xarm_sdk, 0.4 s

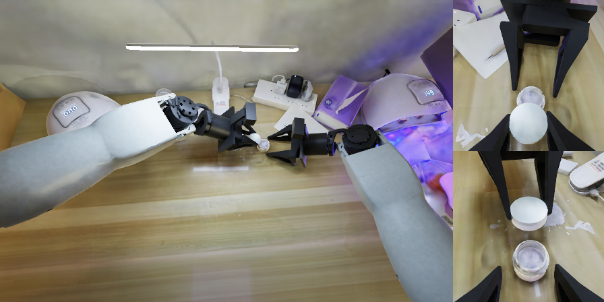R 544 -220 18, 17 87 -46, 98 -19 1, 48. L 554 -163 50, -2 -82 -57, -100 2 0, 32. Camera 309 -84 559, 38 -1 -92, -3 -100 1
right.set_servo_cartesian([544.0, -219.5, 18.3, 179.3, -62.9, 79.8])
right.set_gripper_position(456)
left.set_servo_cartesian([554.3, -163.4, 50.3, -179.7, -55.5, -91.5])
left.set_gripper_position(304)

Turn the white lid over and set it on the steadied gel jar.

right.set_servo_cartesian([547.2, -213.5, 15.3, 178.4, -63.0, 80.4])
right.set_gripper_position(452)
left.set_servo_cartesian([553.2, -179.9, 48.6, -179.5, -55.6, -91.7])
left.set_gripper_position(229)
